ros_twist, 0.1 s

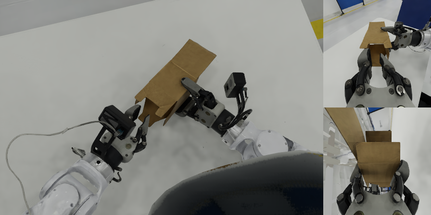R 446 -77 130, 81 58 -1, -16 21 -97, 94. L 402 28 177, 56 -79 -25, -82 -58 1, 19. Camera 171 49 1025, 27 -8 -96, -27 -96 0

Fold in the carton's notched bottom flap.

right_twist: {linear: {x: 0.000, y: 0.000, z: 0.000}, angular: {x: 0.00, y: 0.00, z: 0.00}}
right_gripper: {position: 0.070}
left_twist: {linear: {x: 0.032, y: -0.046, z: 0.188}, angular: {x: 0.02, y: -0.02, z: 0.06}}
left_gripper: {position: 0.010}
